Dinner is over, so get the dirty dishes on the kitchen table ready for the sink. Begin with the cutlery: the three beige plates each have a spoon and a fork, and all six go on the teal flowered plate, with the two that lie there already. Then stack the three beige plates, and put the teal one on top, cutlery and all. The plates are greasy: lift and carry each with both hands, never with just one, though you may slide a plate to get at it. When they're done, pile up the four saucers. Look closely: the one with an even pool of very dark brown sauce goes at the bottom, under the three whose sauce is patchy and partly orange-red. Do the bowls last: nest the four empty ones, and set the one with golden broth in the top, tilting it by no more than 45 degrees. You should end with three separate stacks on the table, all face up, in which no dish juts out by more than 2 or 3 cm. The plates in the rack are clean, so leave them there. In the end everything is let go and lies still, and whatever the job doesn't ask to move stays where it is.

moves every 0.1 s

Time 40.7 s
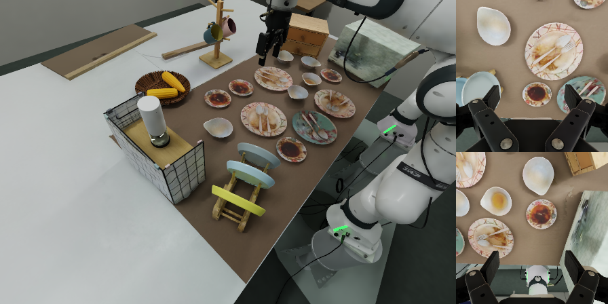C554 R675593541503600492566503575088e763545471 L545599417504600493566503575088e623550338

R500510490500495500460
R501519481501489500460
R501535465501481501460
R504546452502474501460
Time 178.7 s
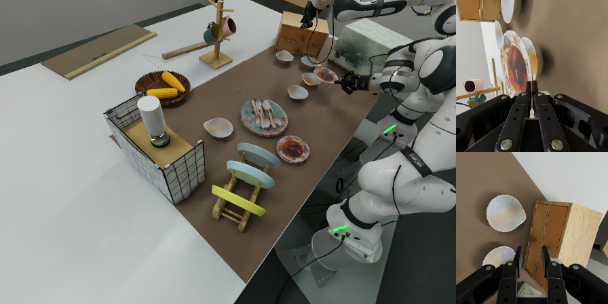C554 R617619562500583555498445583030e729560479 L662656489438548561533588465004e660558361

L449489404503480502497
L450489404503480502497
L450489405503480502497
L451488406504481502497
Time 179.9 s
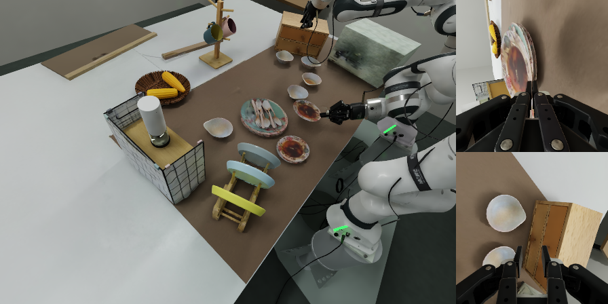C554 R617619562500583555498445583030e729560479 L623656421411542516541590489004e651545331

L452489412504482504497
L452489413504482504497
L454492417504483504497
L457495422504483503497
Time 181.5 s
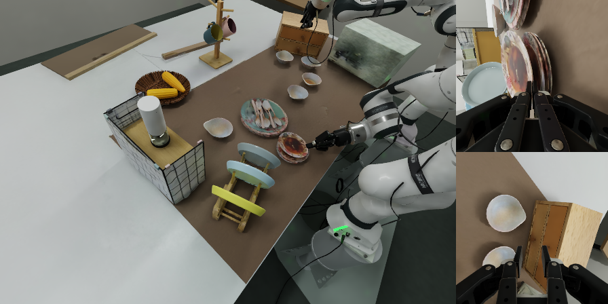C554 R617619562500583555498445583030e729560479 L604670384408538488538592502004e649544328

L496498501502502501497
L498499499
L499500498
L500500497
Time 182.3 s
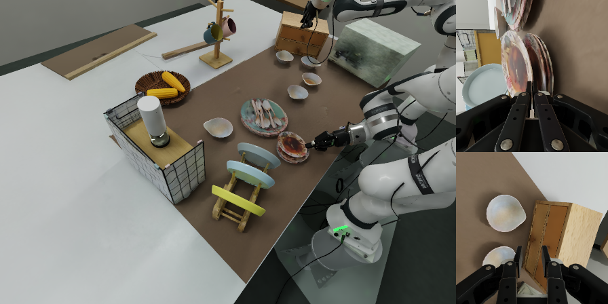C554 R617619562500583555498445583030e729560479 L603670384408537490537593503004e649544328

L500498500
hold
hold
hold
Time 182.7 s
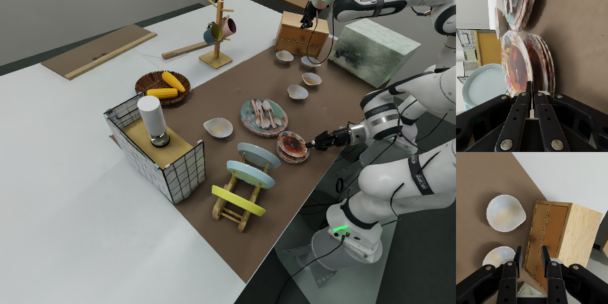C554 R617619562500583555498445583030e729560479 L603669384408537490537593504004e648544326

hold
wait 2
L503501500500500494497
L506501499501500488497
L508499498502499483497
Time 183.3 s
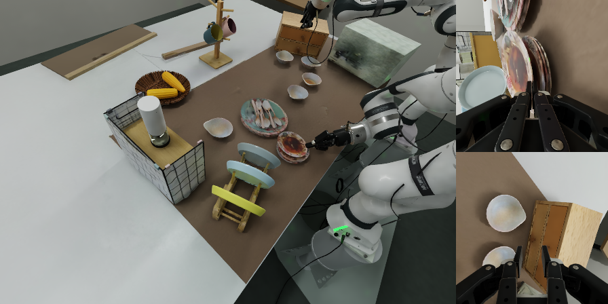C554 R617619562500583555498445583030e729560479 L604670385410542492542591503004e648544324

L508497495502498480497
L507497493502498484497
L505498493501498490497
L504499493501498494497
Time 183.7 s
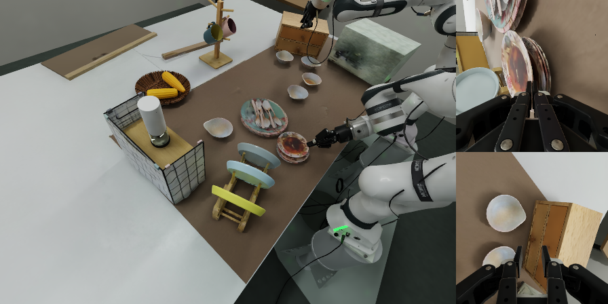C554 R617619562500583555498445583030e729560479 L605669385416554493553584505004e645543312

L504502493500498496497
L503504494499497497497
L503504495499497498497
L502503497499498498497
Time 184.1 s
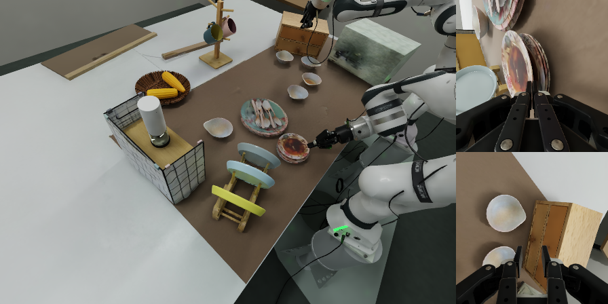C554 R617619562500583555498445583030e729560479 L605669384417555492555583506004e645544310

L502502499
hold
hold
L501499501
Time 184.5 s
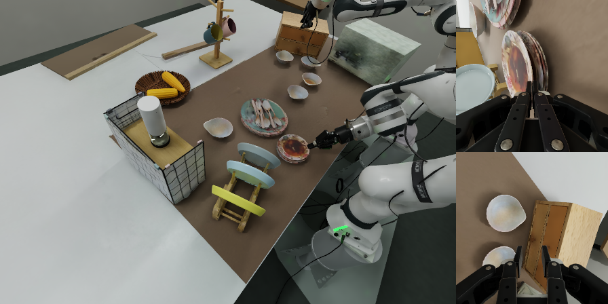C554 R617619562500583555498445583030e729560479 L605670383418556491556583506004e645544310

L501499502
hold
hold
hold
hold
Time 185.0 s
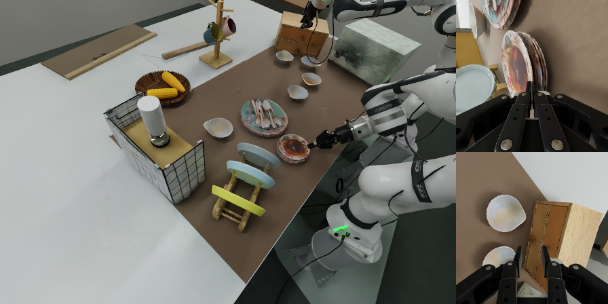C554 R617619562500583555498445583030e729560479 L606670383418556491556583506004e645544310

L499499500500499501514
L499499500500500501512
L499499500500500501512
hold
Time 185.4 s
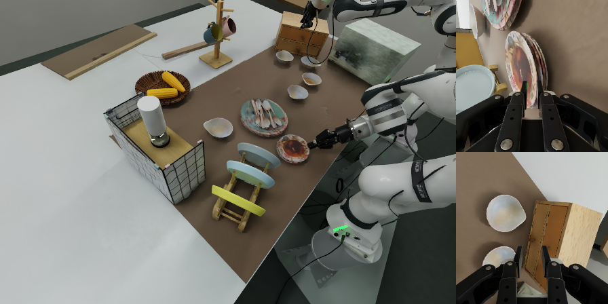C554 R617619562500583555498445583030e729560479 L606670384418556491556583506016e645544310

hold
hold
L506499500
L513500501
L522500502
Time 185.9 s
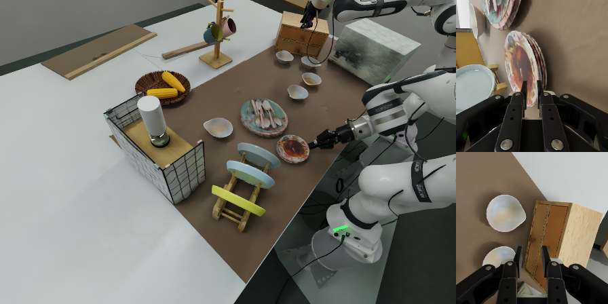C554 R617619562500583555498445583030e729560479 L607669384418556491556583505015e645544310

L529500503
L530490504
L528480504
R501513498500495500500 L515472501501491498500
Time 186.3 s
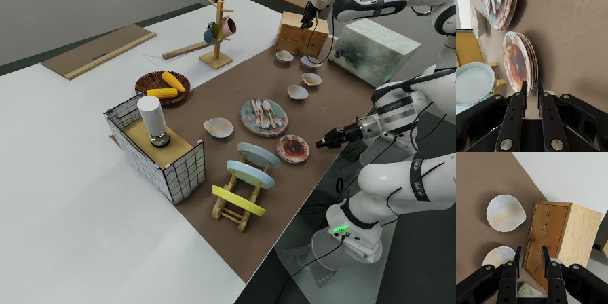C554 R616619562500583555498445583030e729560479 L615667384418556491556583506015e646544311

R503526496500491500500 L503468498501484495500
R506547492500484500500 L488471493503470489518
R510562489500480500500 L477476490505460485518
R514571486500476500500 L469481488508453483517
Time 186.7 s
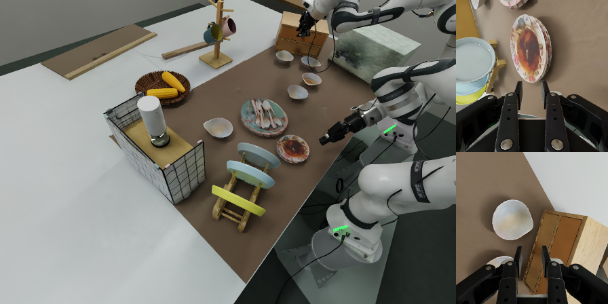C554 R615630561492583555488445582030e731559479 L615659382426562474558579520029e645544308

R517574482500475499500 L466484488510450483500
R517573482500475499500 L467486488512449485500
R515571482500476500500 L469486489513449487500
R511559488500482500500 L474488492513456491500
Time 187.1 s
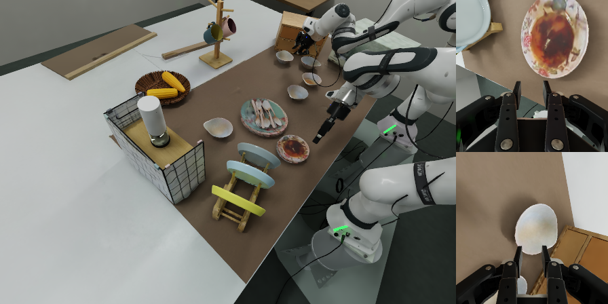C554 R619656557478583551466445576030e733558481 L604655377462578449549563560033e642544308

R506549495500489500500 L479490494511463495500
R500529500500494500500 L488493497507476498500
R496514503 L495496499504486500500
R495503504 L499498500502493502500
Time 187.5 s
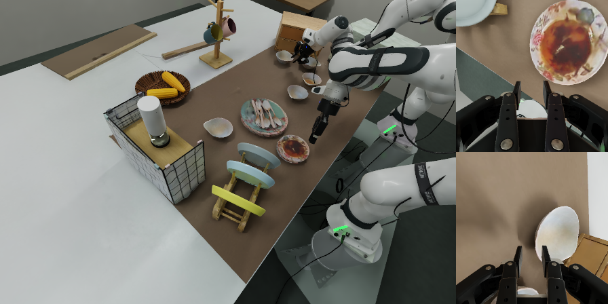C554 R621666555475584548460446574030e732559483 L601653376478583448536556574033e642544308

R495498504 L499499501501495502500
R496498505 L499499500501496502500
R496498505 L499499500501497502500
R496498504 L498499500
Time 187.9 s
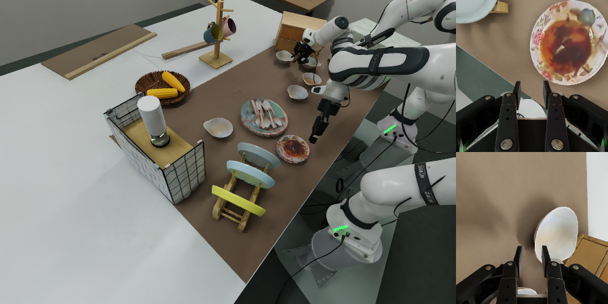C554 R620666555474584548460445573030e732559483 L601653376479583448534556576033e642544308

R496499503 L498499500
R497500502 L498499500
R498502501
R499502500
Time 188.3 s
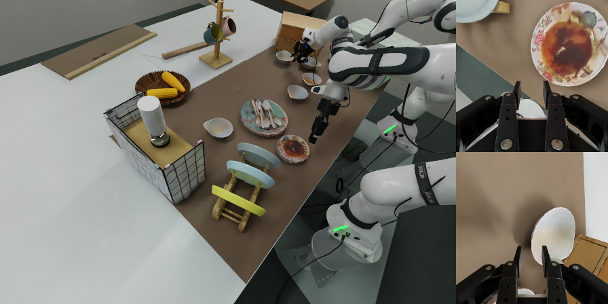C554 R620666556474583549460445573030e732560483 L600653376479583448532556576033e642544308

R499502500
hold
hold
hold
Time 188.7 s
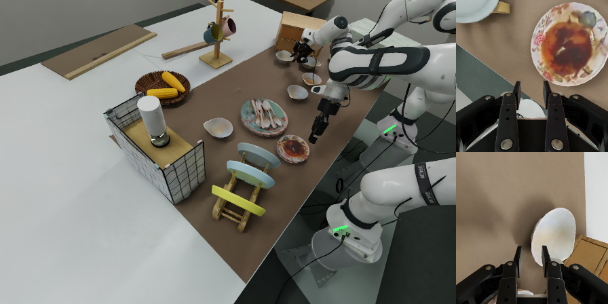C554 R619666556474583549460445573030e731560484 L600653376479583448532556576033e642544308

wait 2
R498510506
R495520512
R494524514
R492523514
R492515510
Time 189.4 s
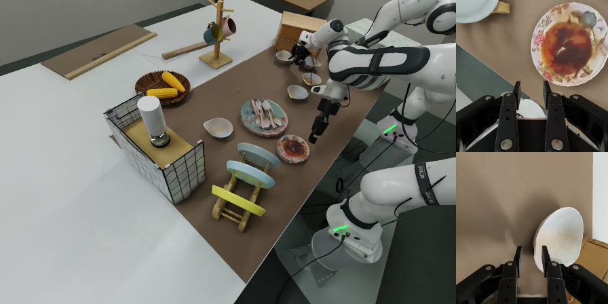C554 R619672559475584548459446573030e728563486 L600653376479583448532556576033e642544308

R494507506
R495501503501500501470
R497498502501500501470
R498498501501501501473
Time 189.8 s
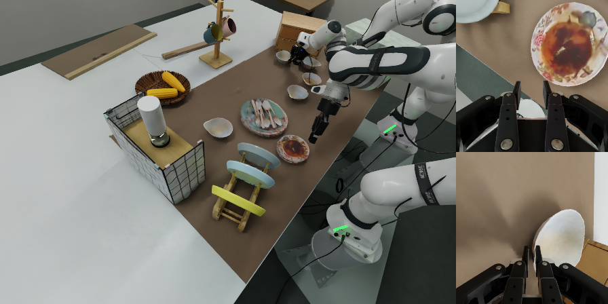C554 R618673560475584549459445573008e727565487 L600653376479583448532556576033e642544308

R499499501500501501489
hold
hold
R500485497501500501500
R500469494502499501497
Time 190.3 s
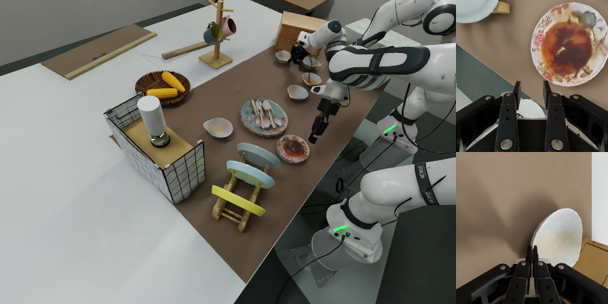C554 R617672560474583549460445573004e727564486 L600653376479583448532556576033e642544308

R503460470503496502497
R507453446503493501497
R514463421502490500497
R521474406501489499497
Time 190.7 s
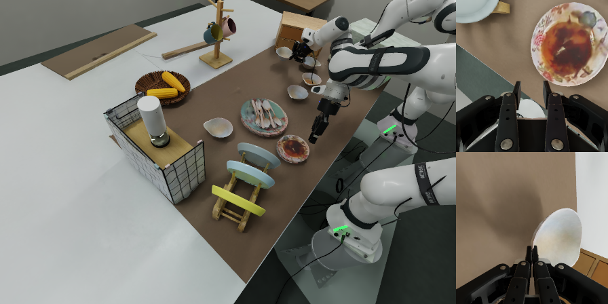C554 R614663551469581550457441569004e731560482 L600653376479583448532556576033e642544308

R526484400500489499497
R529489400500489499497
R529490403500489499497
R528489405500489499497
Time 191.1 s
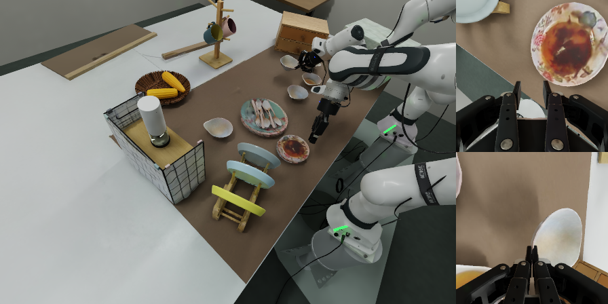C554 R616660518462581545448441562004e740552472 L600653376479583448532556576033e642544308

R527488407501488499497
R526488408501488499497
R526488410502489499497
R526488412502489499497
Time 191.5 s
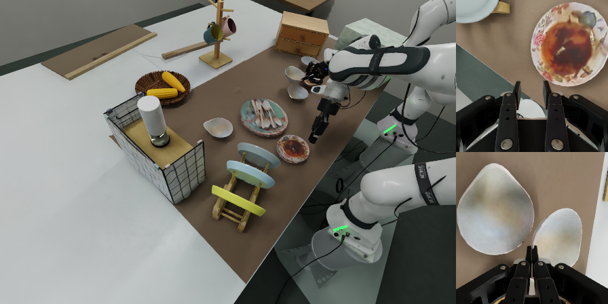C554 R619659489456581538440441555004e747549465 L600653376479583448532556576033e642544308

R524497432503492499497
R522507452503495499497
R518519478503498499497
R514528494
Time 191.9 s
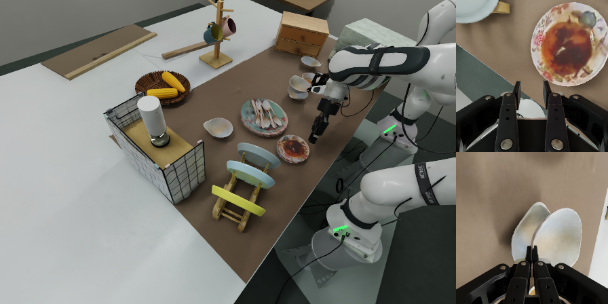C554 R622661472453580536437441550004e749548462 L600653376479583448533556576033e642544308

R510526502
R506523502
R504513502
R502505501
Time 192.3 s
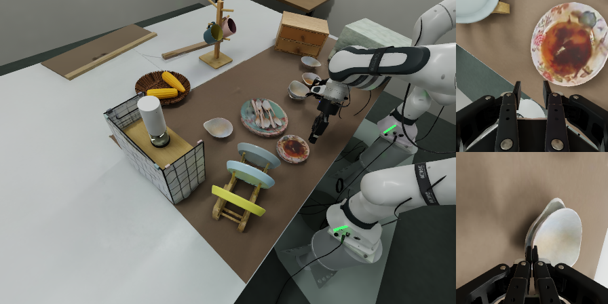C554 R624669473455581538436441550004e746549463 L600653376479583448533556576033e642544308

hold
R500496501
R500496501
R500496501
R500496501
R500496501
R500496501
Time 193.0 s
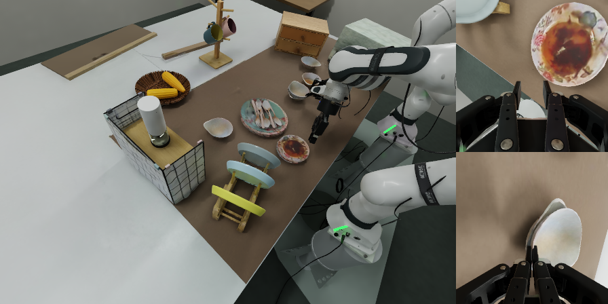C554 R624669473454581537437441550004e745549463 L600653376478583448533556576033e642544307

R501497501
R501497501
R501498501
R502499501
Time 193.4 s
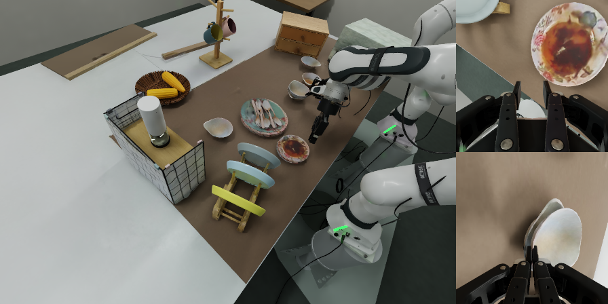C554 R624668473454580538437440550004e746549463 L600653376478583448533556576033e642544307

R502500501
R502501500
R502501500
R502501499
R502501499
R502501499
R502501499
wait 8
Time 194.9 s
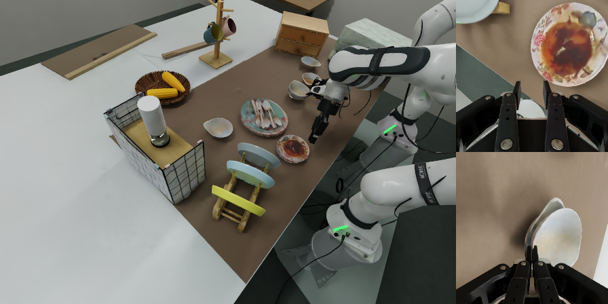C554 R625668473454580538437440550004e746549463 L600653376479583448533556576033e642544307

R500500501500500500514
R500500501500500500514
R500500501500500500513
hold
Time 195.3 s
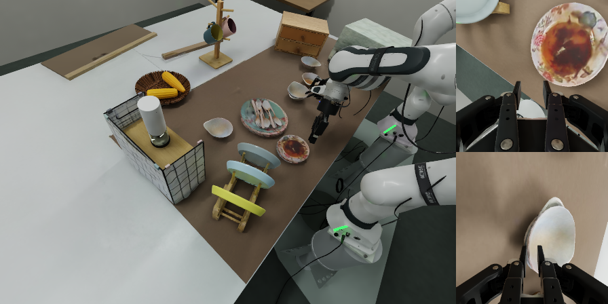C554 R624668473454580538437440550018e747549463 L600653376479583448533556576033e642544307

R505491496
R510481492
R514469491
R516461493500502500500
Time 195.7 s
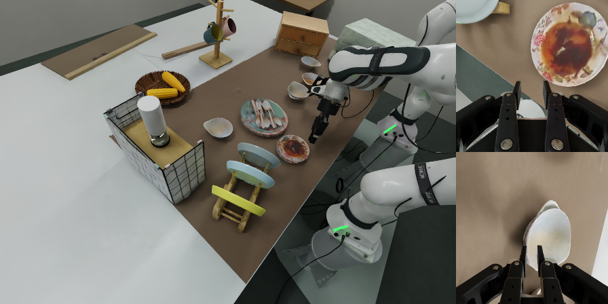C554 R625663471453580536437440549017e750548462 L600653376479583448533556576033e642544307

R518470516500513499517
R518482538500524498517
R517495554499532497515
R513503561498537498500
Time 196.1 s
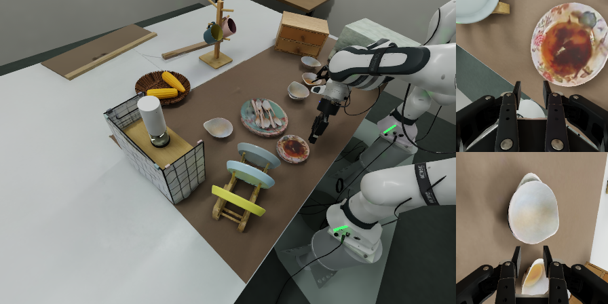C554 R631656481462580546448440561034e757546461 L600653376479583448533556576033e642544307

R508505563498539499500
R504506563498540499500
R501508562498541499500
R499510562497541499500
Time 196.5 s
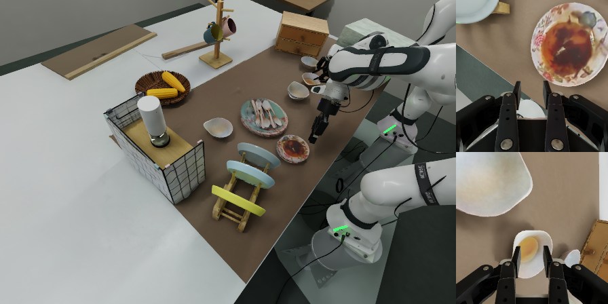C554 R636656501482581556474441576034e753547463 L600653376479583448533556576033e642544307

R498511562497541500500
R498511562497541500500
R498511562498541500500
R498511561498541499500
